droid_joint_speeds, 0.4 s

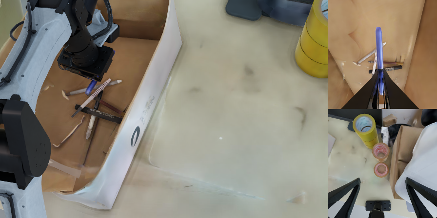R joints -13 76 99 -84 -7 -11, 274 -352 310, 50 1 -87, 0 -100 -1, 98. L joints -7 125 115 -78 0 12, 425 256 101, 2 -1 -100, -33 -94 0, 10. Camera 0 -1 855, 41 12 -90, 5 -99 -11

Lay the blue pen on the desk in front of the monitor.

[0.00, 0.00, 0.00, 0.00, 0.00, 0.00, 0.00, 0.00, 0.00, 0.00, 0.00, 0.00, 0.00, 1.00]
